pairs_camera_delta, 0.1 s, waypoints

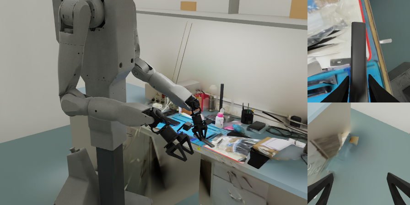R 142 220 1302, 67 72 -17, -43 19 -89, 89. L 293 217 1877, 25 96 -9, -84 18 -51, 31. Base. Camera 879, 0 -94 -34

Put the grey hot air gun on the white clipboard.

R: grip=-1 | L: position x=+0 y=-19 z=-7 rotation rx=-0.1 ry=-0.2 rz=-0.4 grip=-24 | base forward=+0 left=+0 turn_left=+0.0
